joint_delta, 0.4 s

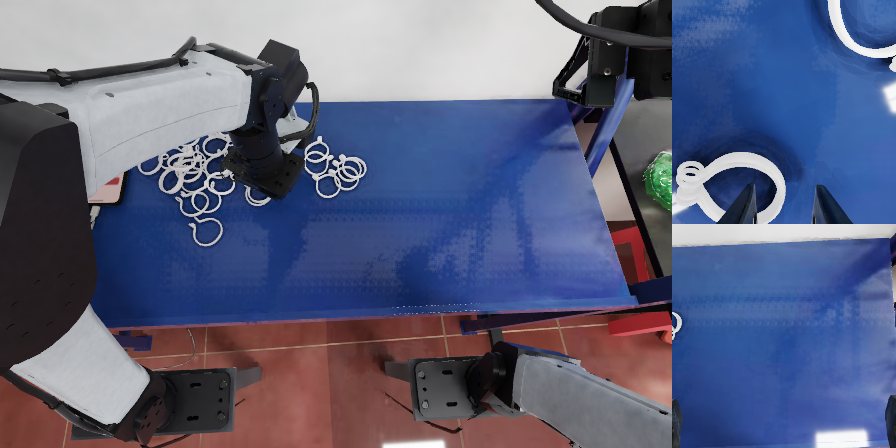R joints -13 77 97 -84 -6 -10, 271 -277 304, 45 0 -89, -2 -100 -1, 98. L joints -26 111 74 -52 0 4, 310 74 26, 1 -1 -100, -51 -86 0, 29. Camera 51 -1 556, 34 -5 -94, -4 -100 3

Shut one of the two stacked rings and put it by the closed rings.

L501505492506499494499
